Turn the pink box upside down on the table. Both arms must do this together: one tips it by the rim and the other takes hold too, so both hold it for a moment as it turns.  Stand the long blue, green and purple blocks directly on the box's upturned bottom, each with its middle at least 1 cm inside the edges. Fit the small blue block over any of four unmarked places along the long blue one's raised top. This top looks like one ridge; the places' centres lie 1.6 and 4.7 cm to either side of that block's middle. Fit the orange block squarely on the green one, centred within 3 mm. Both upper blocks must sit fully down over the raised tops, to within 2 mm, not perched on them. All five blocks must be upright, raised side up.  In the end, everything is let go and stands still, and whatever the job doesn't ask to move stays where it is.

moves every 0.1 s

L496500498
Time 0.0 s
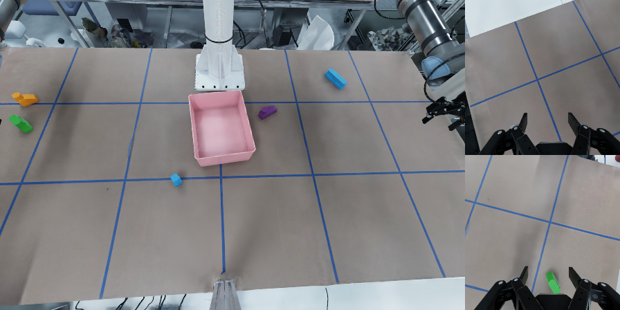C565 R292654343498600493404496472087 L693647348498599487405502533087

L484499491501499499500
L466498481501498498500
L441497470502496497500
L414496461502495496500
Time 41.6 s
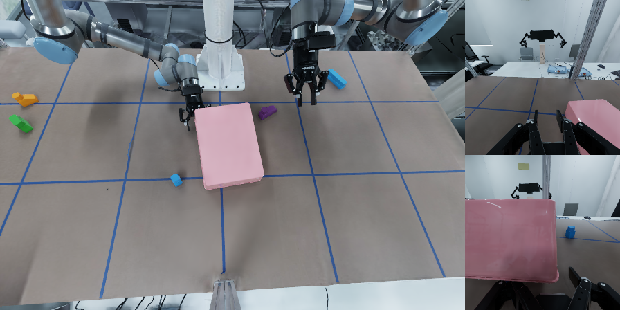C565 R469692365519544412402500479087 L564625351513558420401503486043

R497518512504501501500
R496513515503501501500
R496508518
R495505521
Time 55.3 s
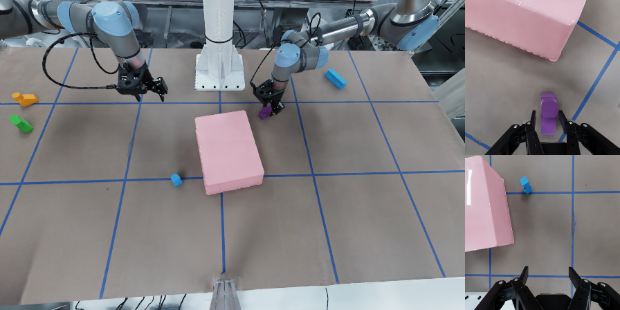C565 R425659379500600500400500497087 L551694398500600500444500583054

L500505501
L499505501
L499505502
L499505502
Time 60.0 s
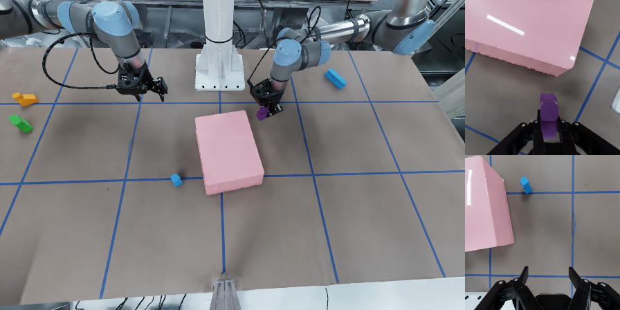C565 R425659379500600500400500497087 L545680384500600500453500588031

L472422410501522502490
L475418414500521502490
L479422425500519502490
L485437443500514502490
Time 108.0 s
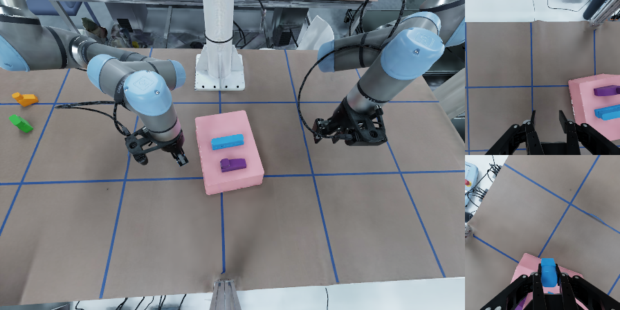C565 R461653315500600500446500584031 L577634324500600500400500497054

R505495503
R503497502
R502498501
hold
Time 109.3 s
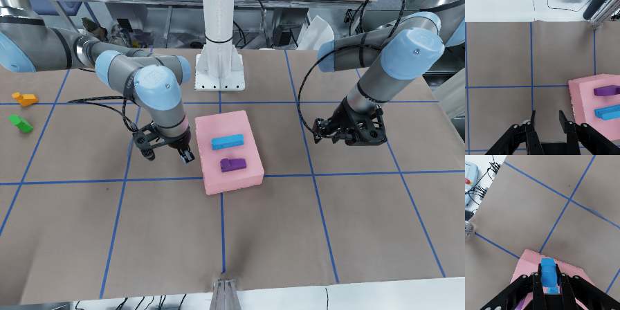C565 R467652318500600500449500586031 L577634324500600500400500497054

R605509553500521501490
R618507565500524500490
R594505554500519500490
R591502556500519500490
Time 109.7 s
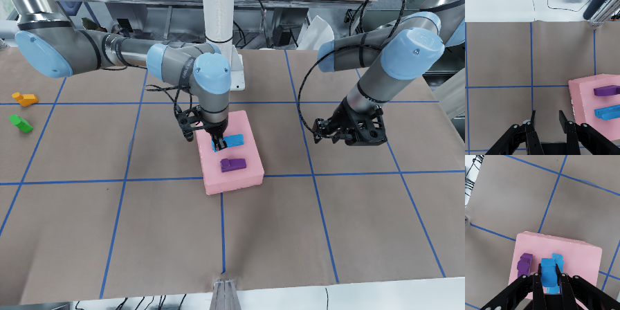C565 R493654331500600500465500594031 L577634324500600500400500497054

R580500553499517499490
R566499545499514499490
R547499533500510500490
R529499521500506500490
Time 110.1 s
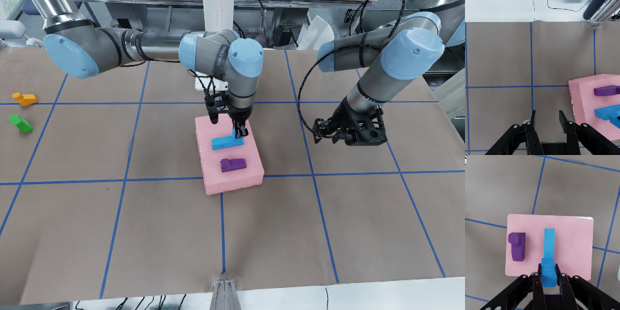C565 R509653341500600499476501597031 L577634324500600500400500497054

R515500511500503500490
R507501505
R503501502
hold
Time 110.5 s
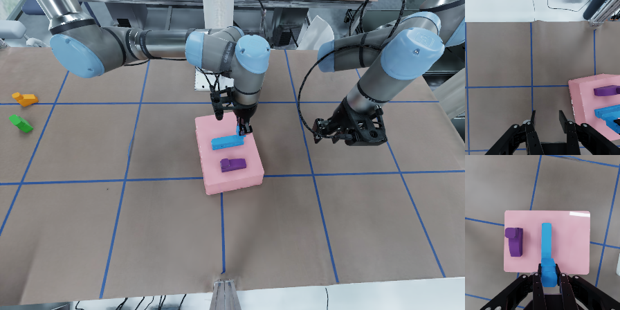C565 R512653343500600499478501598031 L577634324500600500400500497054

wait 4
R498502499
R496504499
R495506498501501500490
R493509498
R493510498
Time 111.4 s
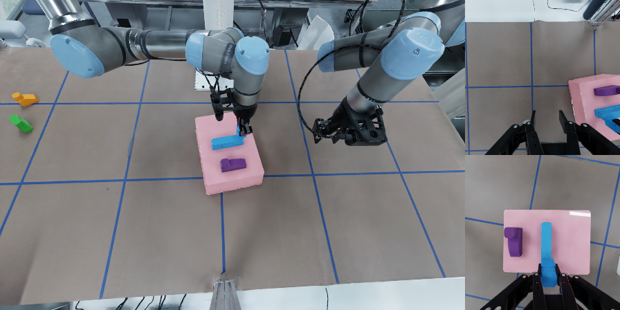C565 R512654344500600499478501598031 L577634324500600500400500497054

R494510498
R495510497
R496509498
R496510498
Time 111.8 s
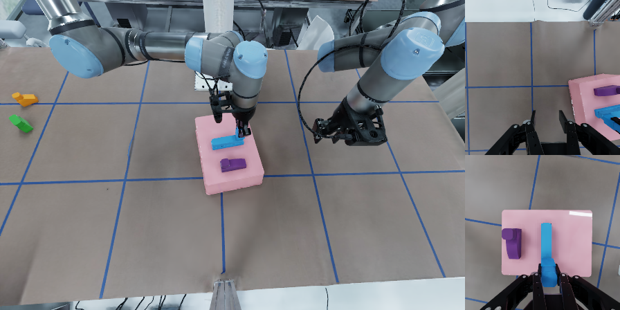C565 R511656343501600500478500598031 L577634324500600500400500497054

R497510499
R497510499
R497510500
R497511500
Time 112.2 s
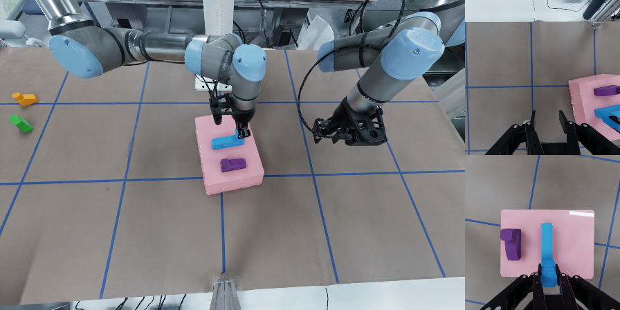C565 R511658343501600500479500598031 L577634324500600500400500497054

R497511500
R498511500
R497512500
R498512500
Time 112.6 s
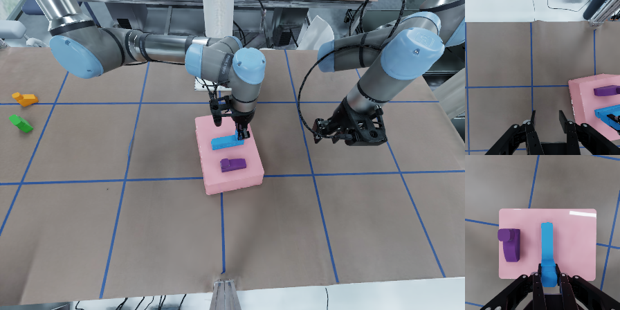C565 R511660343501600500479500598031 L577634324500600500400500497054

R498512500
R498510500
R498507500
R497505500500500500523
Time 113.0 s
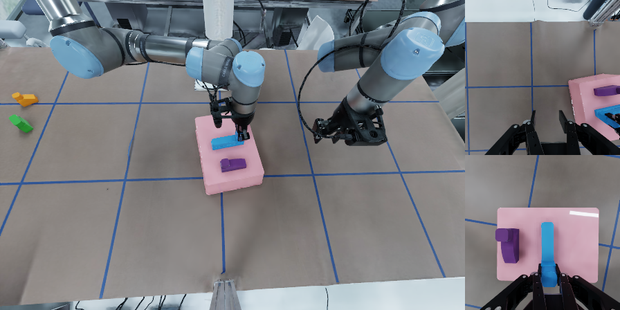C565 R511662343501600500479500598031 L577634324500600500400500497054

R497504500500500500523
R497503500500500500523
R498502500500500501523
R498502500500500501523
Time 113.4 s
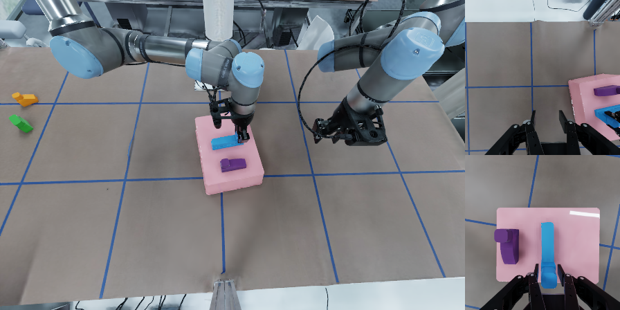C565 R511663343501600500479500598050 L577634324500600500400500497054

R499501501500500500509
hold
hold
hold
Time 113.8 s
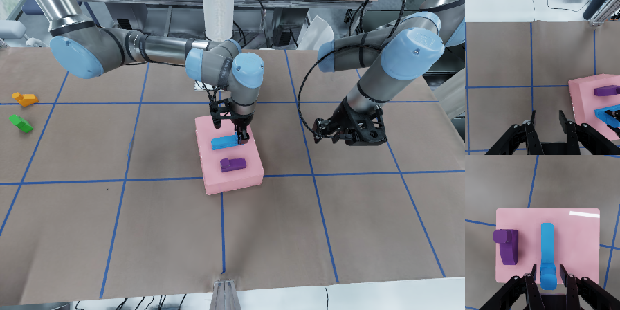C565 R511663343500600500479500598054 L577634324500600500400500497054

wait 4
R500494500
R500488499
R499483499
R499478499
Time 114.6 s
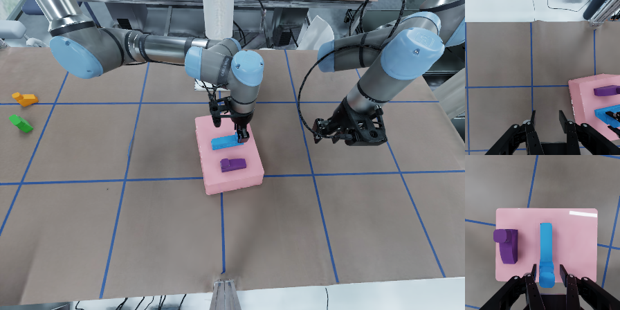C565 R511662344501600500479500598054 L577634324500600500400500497054

R500474497
R501473497
R501473497
R501473497
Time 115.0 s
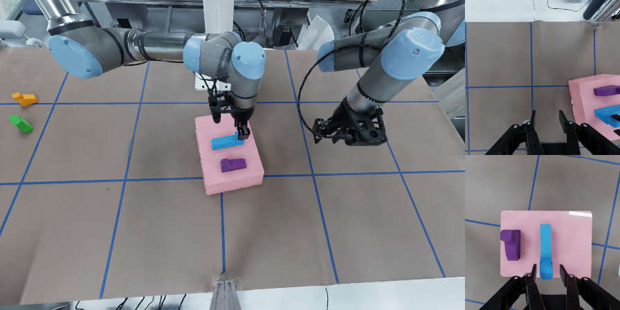C565 R511656344501600500479500598054 L577634324500600500400500497054

R500473497
R500479497
R500484498
R500490498
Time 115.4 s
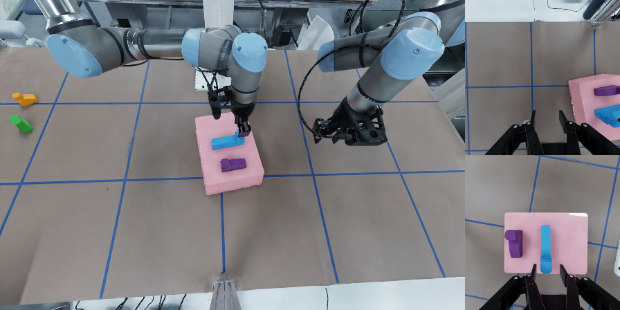C565 R511651343501600500479500598054 L577634324500600500400500497054

R500493498
R501495497
R501496497
R501497497
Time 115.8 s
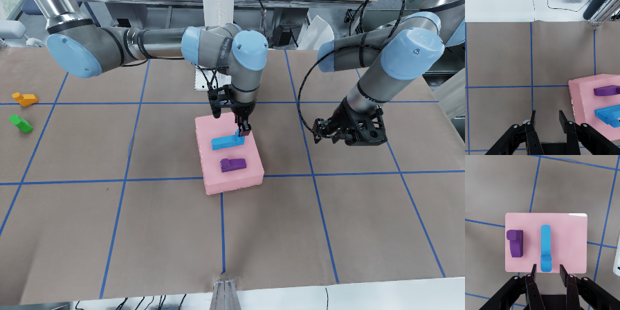C565 R511650343501600500479500598054 L577634324500600500400500497054

R500498498
hold
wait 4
R493503499500501501500
R473506494500503501500
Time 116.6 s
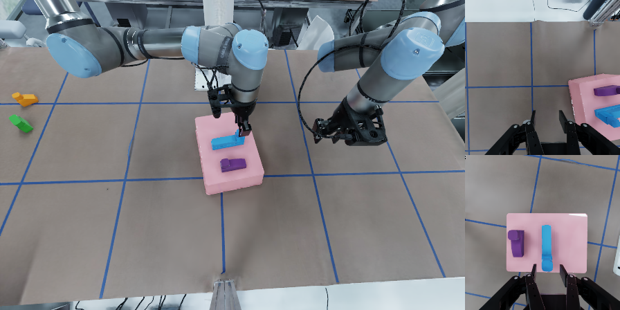C565 R510650343500600500479500598054 L577634324500600500400500497054

R443511488500507501500
R406514483500511501500
R372515482500514501500
R391511486500512501500
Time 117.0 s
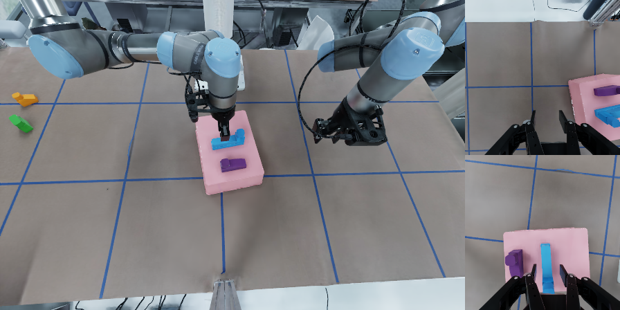C565 R491653339499600500486500599054 L577634324500600500400500497054

R372507491501514501500
R357500498501516501500
R383498501501513500500
R369491509500516500500
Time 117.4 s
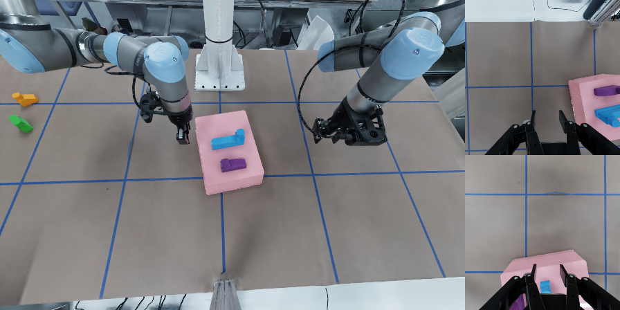C565 R461654338499600500498500600054 L577634324500600500400500497054

R363484519500517500500
R391485518500513500500
R389479525500514500500
R396476530500513499500
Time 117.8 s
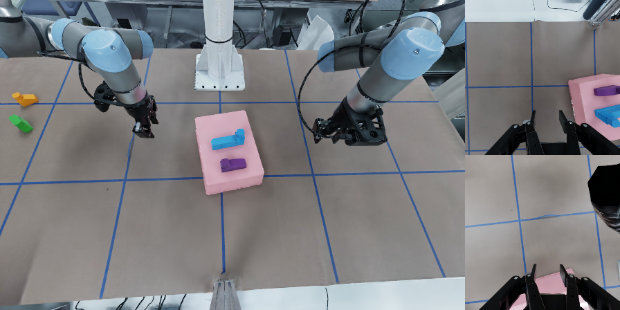C565 R432651342499600500510500599054 L577634324500600500400500497054

R405475532500513499500
R424478528500511499500
R449484521500507500500
R470489514500504500500
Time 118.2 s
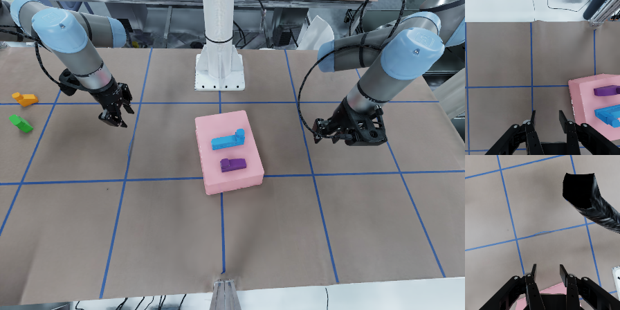C565 R413645348499600500519500598054 L577634324500600500400500497054

R484494508
R492497504
R496498502
R498499502
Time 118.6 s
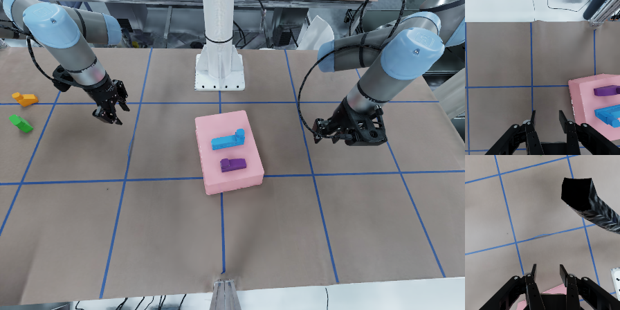C565 R410644350499600500520500598054 L577634324500600500400500497054

hold
hold
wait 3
R493504496500501500500
R472513485500504501500
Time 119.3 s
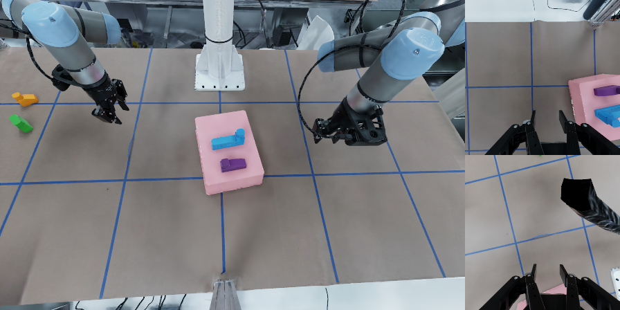C565 R409644350499600500521500598054 L577634324500600500400500497054

R437526472500508501500
R393541460500513502500
R404536465500511502500
R368544466500514502500
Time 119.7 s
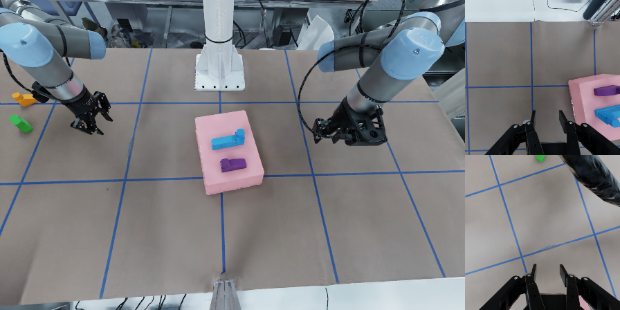C565 R390652342498600501529500596054 L577634324500600500400500497054

R397533477500511502500
R358541483500515502500
R387531490500511501500
R347539502500515501500
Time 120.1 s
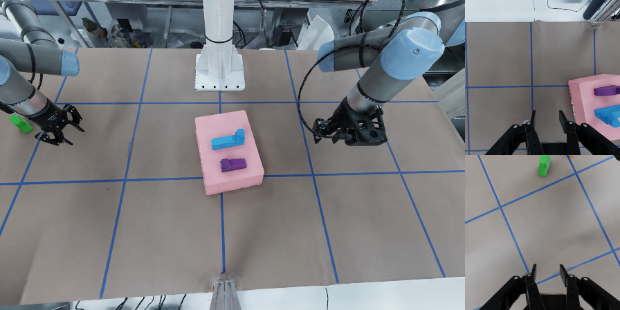C565 R361661337497600501539501592054 L577634324500600500400500497054

R380530506500512500500
R344537524499516500500
R379528523499512499500
R351533545499516499500
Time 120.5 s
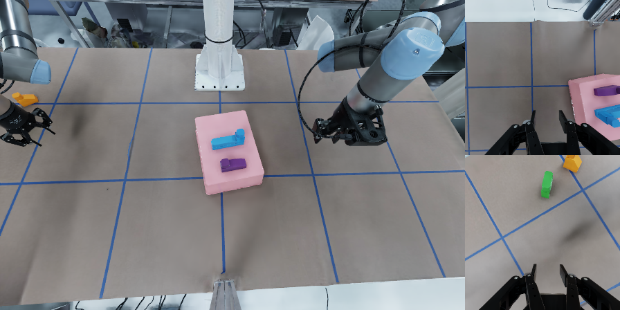C565 R328669341497600501549501587054 L577634324500600500400500497054

R387525539499512499500
R370529560499514498500
R403521549500511499500
R395524564500512498500
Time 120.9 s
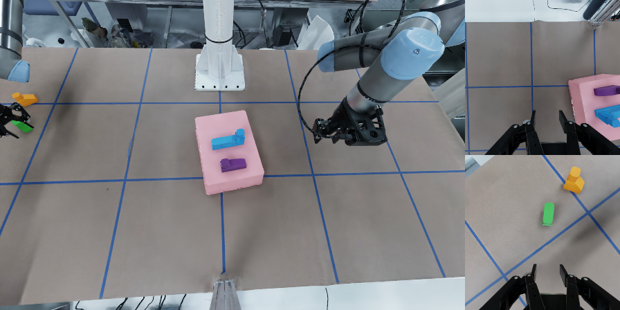C565 R299675353498600500558501581054 L577634324500600500400500497054

R401523570500512498500
R416520564499510498500
R440515549499507498500
R464509532499505499500
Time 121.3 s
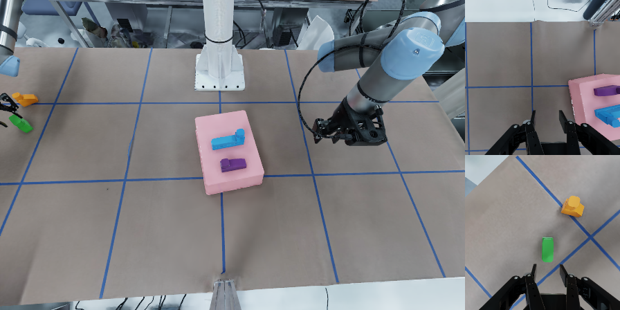C565 R279680367500600500565500576054 L577634324500600500400500497054

R481505518
R491503509
R495502504
R497501502
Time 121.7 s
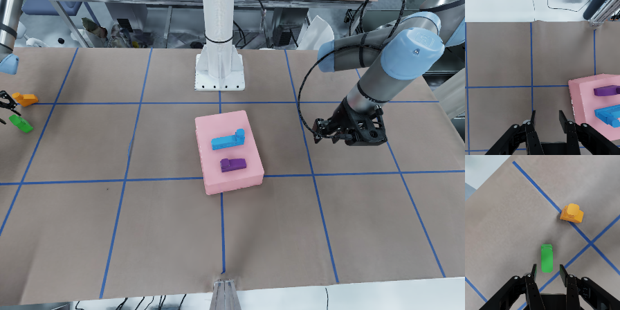C565 R276680370500600500566500575054 L577634324500600500400500497054

R498501501
hold
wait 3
R498503501
R496507503
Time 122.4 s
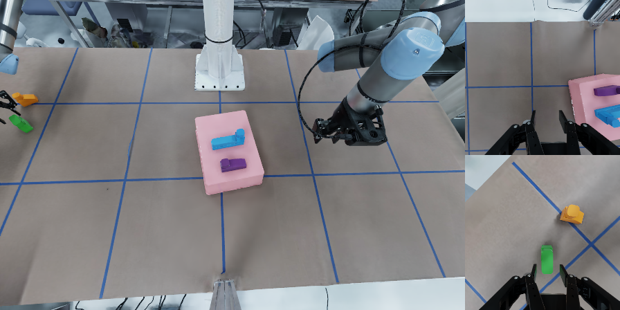C565 R275681371500600500567500575054 L577634324500600500400500497054

R495512504
R495515504
R496513503
R497514502
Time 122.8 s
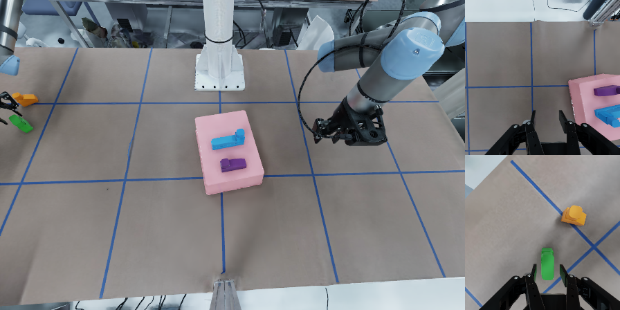C565 R274684372500600500567500574054 L577634324500600500400500497054

R498513501
R499513500
R500513500
R500512500
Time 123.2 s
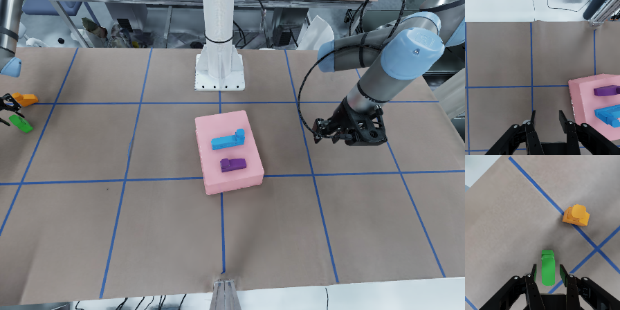C565 R273687372500600500567500574054 L577634324500600500400500497054

R500512500
R500511500
R500510499
R501509499
